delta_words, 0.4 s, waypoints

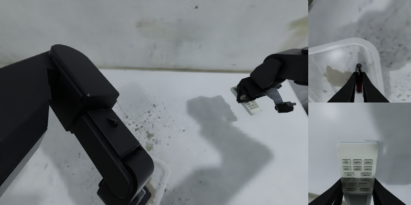R 331 419 263, 1 100 0, -94 1 -33, 43. L -60 479 -19, 2 100 -1, -76 2 65, 11. Base. Camera 500, 1 86 50, 100 -1 0

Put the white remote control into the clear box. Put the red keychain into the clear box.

R right 0 tipaway 0 close 43 L down 3 away 3 tipaway 0 close 11
